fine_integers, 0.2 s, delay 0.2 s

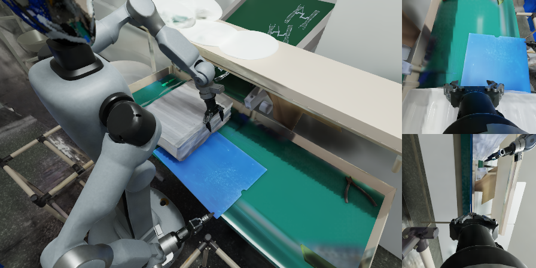R 136 -397 4, 98 -20 0, 1 1 100, 2. L 459 -135 115, 3 -34 -94, -100 -8 0, 102. Camera -159 -593 912, 49 45 -75, 69 -72 1
13575,-39685,400,12965,10669,10534,233,45876,-13513,11478,21131,-19530,3764,10180

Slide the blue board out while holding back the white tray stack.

13605,-41134,1136,12953,10720,10598,0,45881,-13525,11501,21151,-19514,3754,10180
